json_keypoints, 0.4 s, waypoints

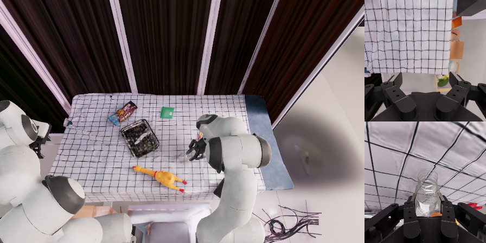R 449 -129 30, -28 63 -73, -91 -41 -1, 36. L 367 587 294, -1 1 -100, -100 0 1, 85. Camera -90 -43 1237, 55 -3 -84, -1 -100 3
{"right": {"points": [482.7, -204.6, 117.7, 475.1, -117.7, 30.6, 423.8, -140.8, 30.2]}, "left": {"points": [368.0, 586.0, 414.3, 314.5, 587.6, 294.8, 419.5, 587.2, 293.9]}}

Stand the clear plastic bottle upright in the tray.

{"right": {"points": [472.6, -188.1, 198.2, 460.7, -117.5, 101.4, 442.8, -126.2, 99.3]}, "left": {"points": [367.6, 585.6, 414.5, 314.6, 587.4, 294.7, 419.5, 586.6, 294.3]}}
